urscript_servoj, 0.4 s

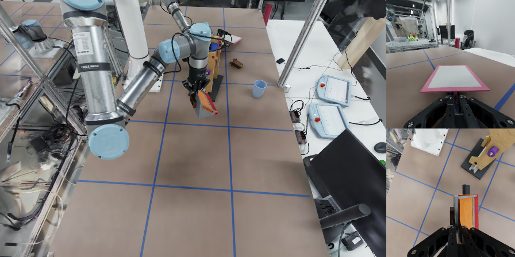R joints 61 -83 135 -121 129 -78, 388 -447 317, -5 -2 -100, 93 37 -5, 7. L joints -34 -122 -75 -76 -61 -127, 608 459 35, 45 77 -46, 87 -50 0, 9. Camera 414 -1141 1008, -3 58 -82, 100 6 0
servoj([1.0716, -1.4417, 2.3643, -2.1086, 2.2435, -1.3658]) # right
rq_move(234) # right
servoj([-0.5917, -2.1300, -1.3151, -1.3344, -1.0626, -2.2194]) # left
rq_move(229) # left

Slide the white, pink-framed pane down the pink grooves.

rq_move(255) # right
servoj([-0.6183, -2.1041, -1.4338, -1.2550, -1.0644, -2.1915]) # left
rq_move(255) # left
